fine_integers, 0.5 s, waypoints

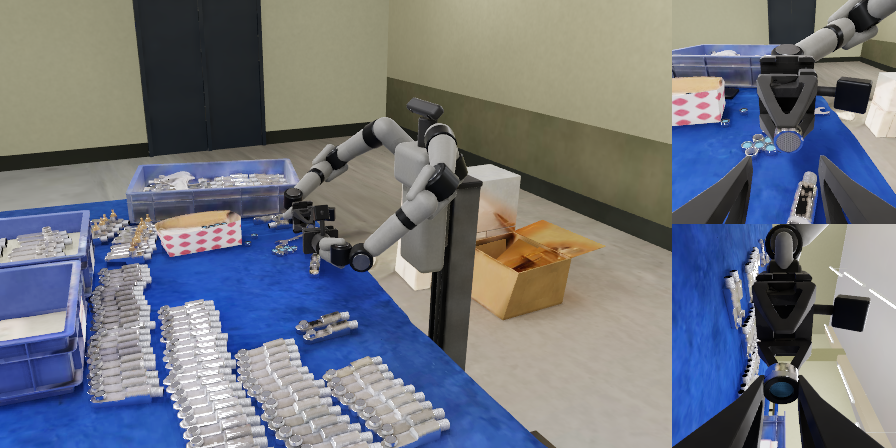R 396 36 145, 7 100 0, 0 0 100, 21. L 400 88 147, -5 -100 0, -100 5 0, 44. Camera 908 1703 787, -32 -88 -34, -94 34 0
39618,3556,14494,776,21911,21819,2110,39996,8785,14703,11700,-12345,11765,4440

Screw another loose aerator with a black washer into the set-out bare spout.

39604,3401,14264,795,21974,21811,980,39629,5974,14741,11752,-12377,11733,4472
